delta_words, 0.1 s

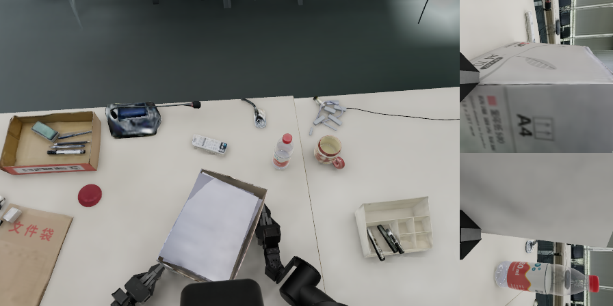R 95 1249 322, -12 22 97, 99 -1 13, 0. L -247 1261 128, 66 14 74, 74 1 -67, 0. Camera 1325, -1 92 39, 100 2 0

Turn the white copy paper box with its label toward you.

R left 11 up 6 away 4 tipaway 1 ccw 3 tipleft 1 L right 16 down 2 near 14 cw 1
